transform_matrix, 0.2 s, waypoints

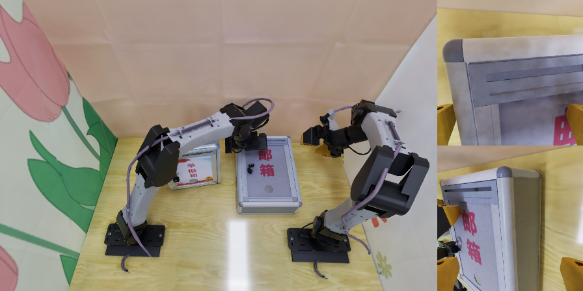R 285 -294 152, 17 62 -76, -2 -77 -63, 82. L 304 -77 100, 19 -22 -96, -2 -97 22, 94. Camera -163 1 873, 53 3 -85, 3 -100 -2
right matrix: 0.986 -0.019 0.168 0.285 -0.121 -0.774 0.622 -0.294 0.118 -0.633 -0.765 0.152; gripper: 0.082
left matrix: 0.982 -0.017 0.188 0.304 0.026 -0.975 -0.223 -0.077 0.187 0.224 -0.957 0.100; gripper: 0.094

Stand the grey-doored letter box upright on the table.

right gripper: 0.081
left matrix: 0.982 -0.028 0.186 0.292 0.014 -0.975 -0.224 -0.099 0.188 0.222 -0.957 0.102
